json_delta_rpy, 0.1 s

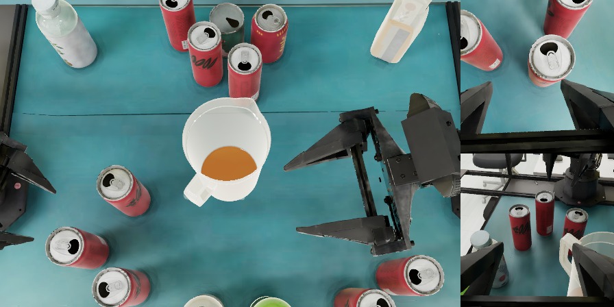R -70 -66 312, -15 95 -28, 99 16 0, 64. L -69 274 190, -21 -60 -77, -95 32 1, 64. Camera -165 6 807, 28 1 -96, 0 -100 -1

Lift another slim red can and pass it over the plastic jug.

{"right": {"position": {"x": -0.4, "y": 1.7, "z": -4.1}, "rotation": {"roll": 0.8, "pitch": 0.2, "yaw": 0.1}, "grip": 1.00}, "left": {"position": {"x": -3.2, "y": 1.6, "z": -0.8}, "rotation": {"roll": 0.3, "pitch": -0.1, "yaw": -1.0}, "grip": 1.00}}
